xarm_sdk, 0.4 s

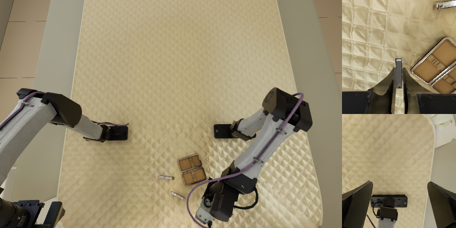R 273 -356 320, 47 -2 -88, 1 -100 2, 87. L 261 158 73, 40 -24 -89, -56 -83 -3, 9. Camera 131 -2 852, -26 0 -97, 2 100 0
right.set_servo_cartesian([273.0, -356.0, 320.5, 178.4, -28.3, 1.3])
right.set_gripper_position(850)
left.set_servo_cartesian([260.5, 158.2, 73.5, -177.9, -27.4, -35.3])
left.set_gripper_position(89)

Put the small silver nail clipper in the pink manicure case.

left.set_servo_cartesian([206.9, 122.0, 84.7, -179.8, -28.4, -58.5])
left.set_gripper_position(0)
